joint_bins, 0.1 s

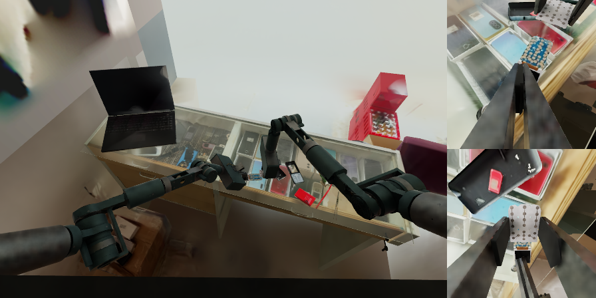R joints -47 98 71 -37 7 79 106, 611 -161 47, 0 -1 -100, -100 -2 0, 34. L joints -118 -105 148 -41 -35 26 24, 611 -70 23, 32 -62 -71, -89 -46 0, 0. Torso joints 364. Base. Camera 108 2 832, 63 2 -78, 1 -100 -1

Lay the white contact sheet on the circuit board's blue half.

128 128 128 128 128 128 128 101 128 128 128 128 128 128 128 0 128 128 128 128
